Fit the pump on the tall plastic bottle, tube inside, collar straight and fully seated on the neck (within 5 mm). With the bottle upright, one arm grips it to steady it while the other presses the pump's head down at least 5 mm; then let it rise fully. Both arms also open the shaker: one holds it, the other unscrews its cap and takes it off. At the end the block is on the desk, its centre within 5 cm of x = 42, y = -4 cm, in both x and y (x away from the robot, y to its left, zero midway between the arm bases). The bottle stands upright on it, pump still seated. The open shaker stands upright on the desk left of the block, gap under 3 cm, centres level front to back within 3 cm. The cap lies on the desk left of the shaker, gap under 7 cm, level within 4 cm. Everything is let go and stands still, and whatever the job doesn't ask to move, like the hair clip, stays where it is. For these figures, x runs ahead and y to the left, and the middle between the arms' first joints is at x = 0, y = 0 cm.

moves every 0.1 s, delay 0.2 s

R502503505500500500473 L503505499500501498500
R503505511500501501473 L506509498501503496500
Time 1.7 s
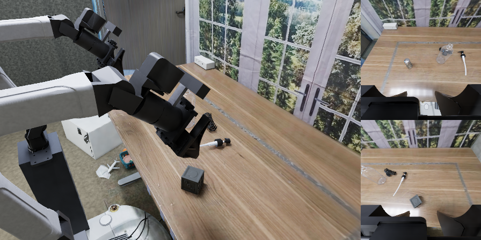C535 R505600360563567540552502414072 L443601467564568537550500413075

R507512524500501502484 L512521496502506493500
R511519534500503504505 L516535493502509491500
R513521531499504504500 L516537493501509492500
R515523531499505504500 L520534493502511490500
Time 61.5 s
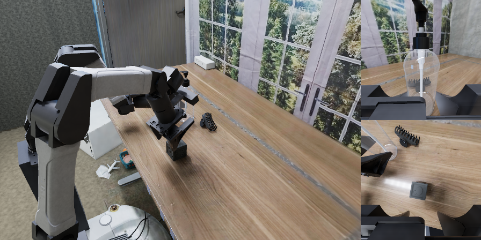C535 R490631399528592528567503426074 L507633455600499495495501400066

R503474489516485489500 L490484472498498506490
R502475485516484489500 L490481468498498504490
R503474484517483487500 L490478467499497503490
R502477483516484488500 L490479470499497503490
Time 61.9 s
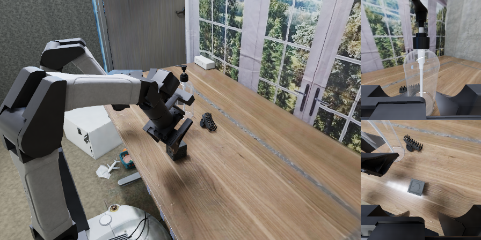C535 R490628394532586541574504433074 L506625445600499492492501400066

R501477481515483487500 L490480468499497502490
R501477480516482486500 L490483467499496502490
R500480480515482487500 L489487470499496503490
R499481479514482487500 L489491468499496503490
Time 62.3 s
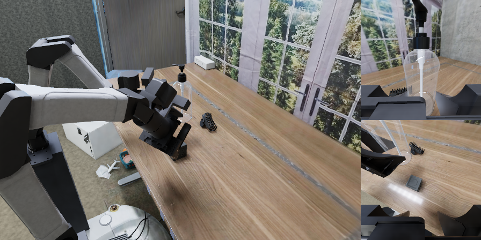C535 R490627385534578553581505442074 L503620433600499490490501400066

R499482480514482487500 L489493468499495502490
R497483483513483488500 L489495473499495502490
R496484488511484490500 L491501477500495501490
R496484495509486491500 L492502485500495500490
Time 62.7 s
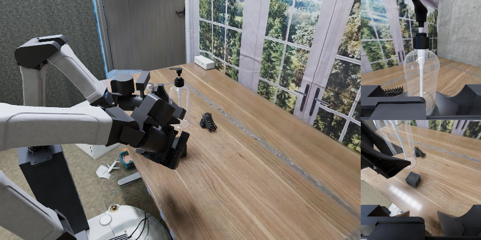C535 R490626375534569564587504451074 L501619419599501490490500401066

R496485498508488492500 L494502490500495499490
R496486500506490493500 L497497496500495498490
R497486501505492494500 L499499499500496497490
R498487502504494495500 L500503502500496498490
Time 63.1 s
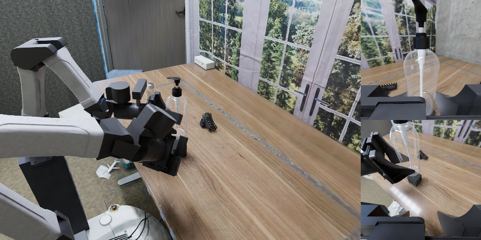C535 R490626372531564571591503458074 L498622412599503490490500400066

R499487501504495495500 L500508502500497499490
R499487501504496495500 L500513500
R499487501504496495500 L500514499
R499488501504497496500 L500510499
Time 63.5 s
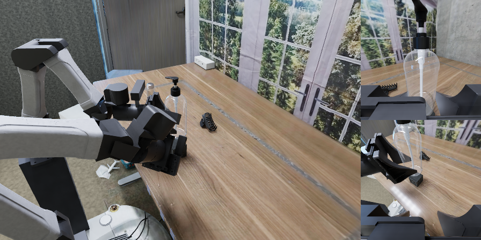C535 R489625372529563572592502461074 L498622412600501492492500400066

R499488501504497496500 L500508499
R499488500503497496500 L500508500
R499488500503497496500 L500508501
R498489500503497496500 L499507501
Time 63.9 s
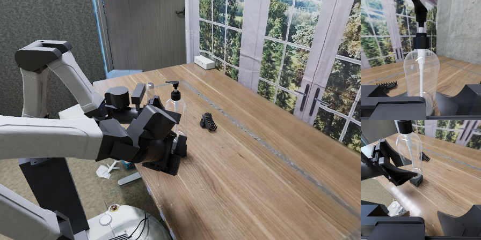C535 R490625372530562572592502461074 L498625411600501492492500400066

R498489500503497496500 L500505501
R498489500503497496500 L500503501
R499489500503497496500 L500503501
R499488500503497496500 L500503501
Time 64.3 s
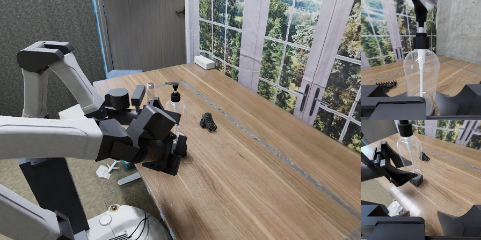C535 R490625372530562572592502461074 L498626411600501492492500400066

R499490500503497497500 L500504501
R499492500503497498500 L500504501
R499493500502498498500 L500504501
R499493501502498498500 L500504501
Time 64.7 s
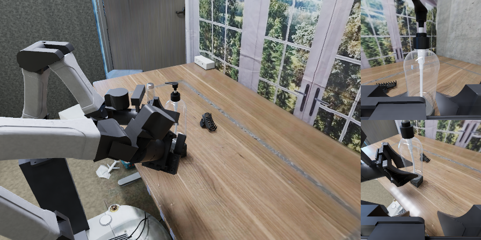C535 R489624372530561573592501462074 L498626411600500492492500400066

R499493501502498498500 L500504500
R499493501502498498500 L500504500
R499493501502498498500 L500503500
R499493501502498498500 L500502500
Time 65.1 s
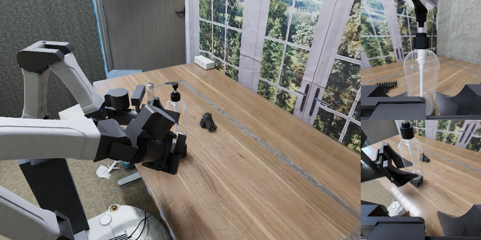C535 R489624372530561573592501462074 L498626412600501493493500400066

R499493501502498498500 L500502501
R499493501502498498500
R500495500
R500497500
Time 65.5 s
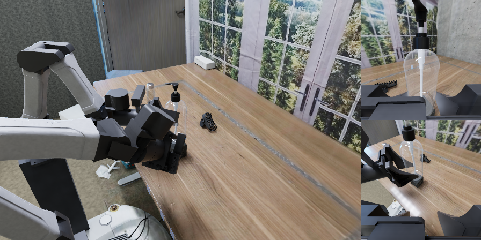C535 R489623372530560574593501462074 L498626412600501493493500400066

hold
hold
hold
hold
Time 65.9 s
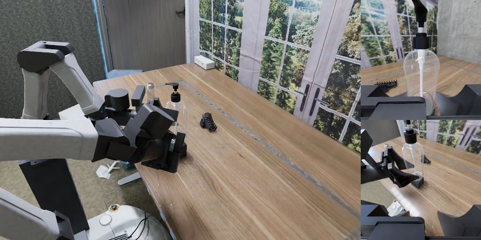C535 R489623372530559575593500463074 L498626412600501493493500400066

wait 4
L500502500
L500503499
L500507499
L500510499
L500512500
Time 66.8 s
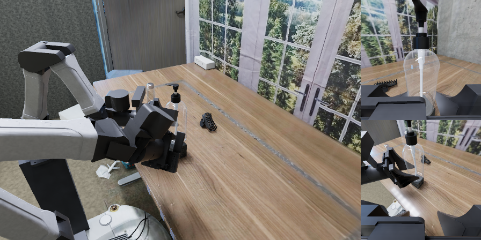C535 R489622372530559575593500463074 L498627412600501494494500400066

L500511500
L501507500
L501505500
L500505500
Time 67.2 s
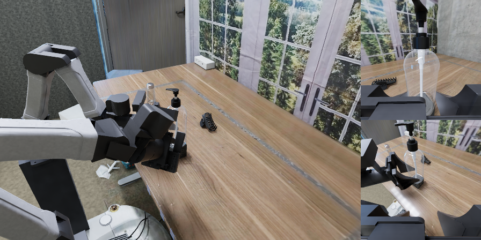C535 R489622372530559575593500463074 L498631411600501494493500400066

L500505500
L499505500
L499505500
L499505500500500501514
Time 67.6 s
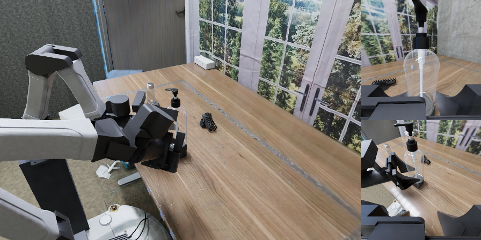C535 R489622372530559575593500463074 L498631411600500494494500400066

L499505500500500501510
L499505501500500502508
L499505501
L499505501
L499505501
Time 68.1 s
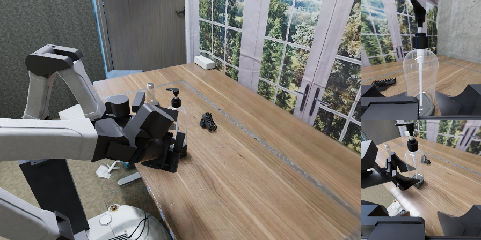C535 R489622372530559575593500463074 L498631411600499493493500400075

L499505501
L496505501
L492504501
L481503502
L473498502
L467488503
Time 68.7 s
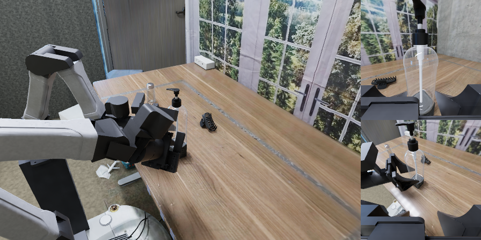C535 R489622372530559575593500463074 L496634411600502493493500400074

L468474503498499495500
L470465505496495495500
L472465508494491497500
L473469515491486502500
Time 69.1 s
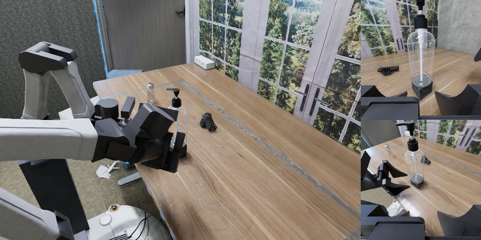C535 R489622372530559575593500463074 L484638413599509494494500400074

L472479522489483509500
L473488531488480515500
L472496536488479519500
L473503541488479522500
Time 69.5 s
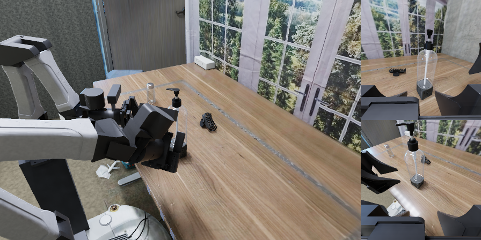C535 R489622372530559575593500463074 L477626416600506505506493400074

L476502546488479522500
L485500535490484517500
L486494534490486514500
L486491535490486515500
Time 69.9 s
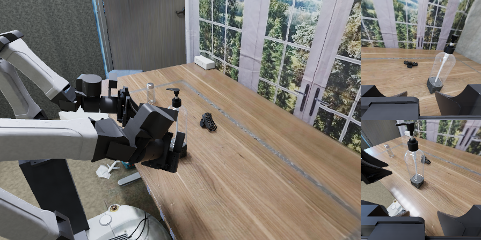C535 R489622372530559575593500463074 L470623427595522523526485405074

L487489532491487512500
L489482533491487510484
L488482534490487511484
L488483533491488510495
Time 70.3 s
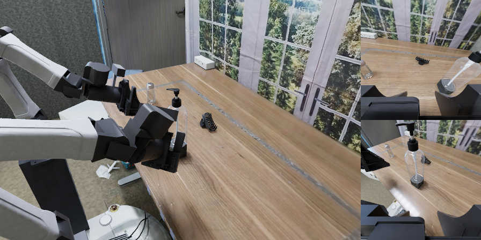C535 R489622372530559575593500463074 L468622438587536534542482411069

L489482534490488510506
L489487533489489512500
L490491529489490512500
L492494531488490513500
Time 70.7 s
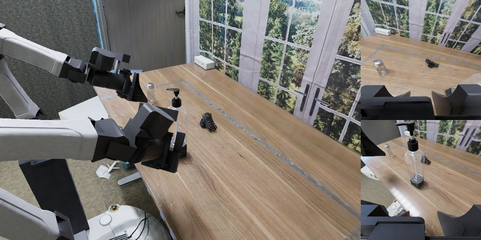C535 R489622372530559575593500463074 L466616450578544544556480420057

L491496530487490514500
L491497527488491513500
L491495529488490512500
L491496530487489512500
